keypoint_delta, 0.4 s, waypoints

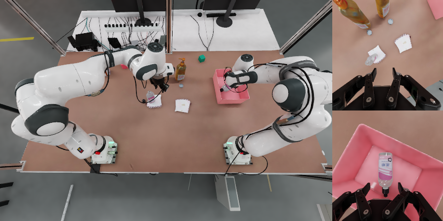R 539 950 610, 15 98 9, 49 0 -87, 89. L -55 753 445, 0 100 0, 83 0 -56, 55. Camera 1051, -1 93 36, 100 1 0

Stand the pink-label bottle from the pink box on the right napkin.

R508559507503500495499499503 L500500500504500498497500503
